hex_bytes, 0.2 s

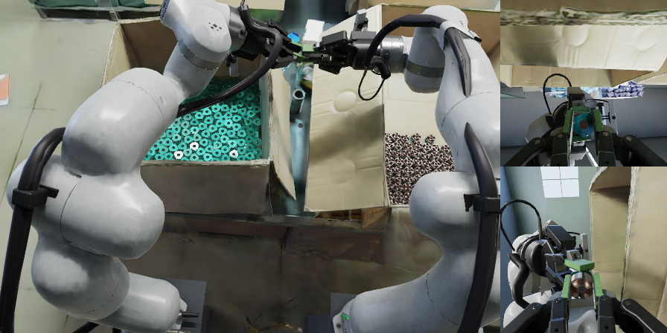R 150 744 614, -99 8 9, 8 100 -1, 28. L 127 746 616, 85 52 7, -10 2 100, 28. Camera 1163, 1 92 38, 100 -1 0

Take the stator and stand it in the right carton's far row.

806802804800800800FED8037FD7F7800800800FEA
